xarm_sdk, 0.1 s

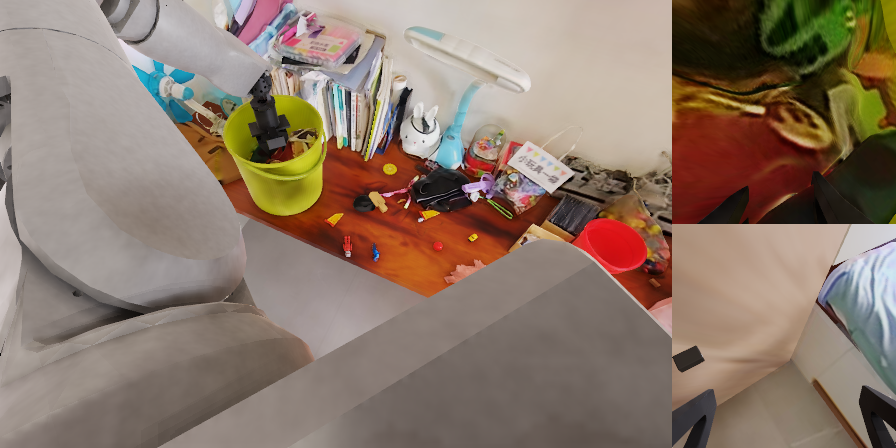R 601 -285 -113, 80 -6 -60, 2 -99 13, 89. L 221 743 155, -3 -22 -97, -99 12 1, 35. Base. Head 63 59. Camera 77 82 857, 23 46 -86, 89 -46 -1
right.set_servo_cartesian([601.4, -284.6, -113.4, 168.1, -52.5, 10.9])
right.set_gripper_position(844)
left.set_servo_cartesian([220.9, 742.6, 155.3, 179.7, -12.9, -97.1])
left.set_gripper_position(332)
base.move(0.0, 0.0, 0.0)
head.move(62.6, 59.0)

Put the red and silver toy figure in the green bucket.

right.set_servo_cartesian([601.5, -284.7, -113.5, 168.0, -52.5, 10.9])
left.set_servo_cartesian([221.8, 740.2, 167.9, 179.0, -13.2, -97.1])
left.set_gripper_position(335)
